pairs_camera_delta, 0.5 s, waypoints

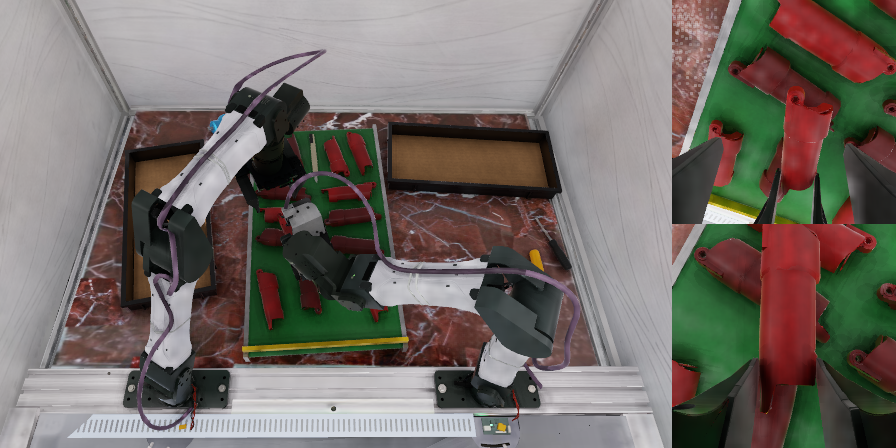R -65 53 946, -38 -41 83, 89 -42 20, 35. L -128 -56 942, -15 35 92, 88 -38 29, 74. Camera 952, 1 -51 -86

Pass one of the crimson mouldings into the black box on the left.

R: position x=-13 y=-13 z=-13 rotation rx=+0.7 ry=-3.7 rz=+0.8 grip=-19 | L: position x=+4 y=+7 z=+6 rotation rx=+1.6 ry=+0.6 rz=-1.0 grip=-1
